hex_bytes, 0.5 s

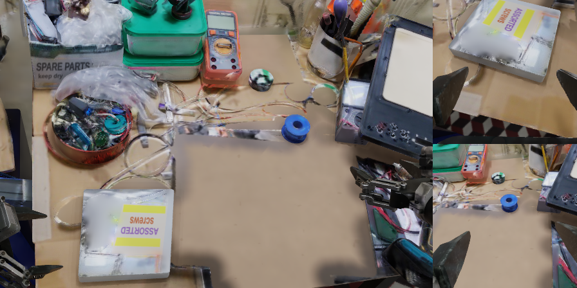R 360 656 464, -22 55 80, 97 1 26, 88. L -138 791 360, 70 61 37, 42 6 -90, 88. Camera 876, 12 80 58, 99 -15 0

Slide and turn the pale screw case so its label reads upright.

8008008008008008000007146F69C547E6AFA22000
